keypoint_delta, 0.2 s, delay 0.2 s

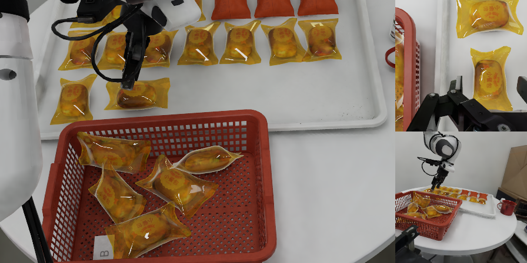R -209 759 784, -38 92 -3, 3 4 100, 73. Camera 855, -9 76 64, 99 12 0

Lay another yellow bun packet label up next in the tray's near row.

R473495489559519514567512504
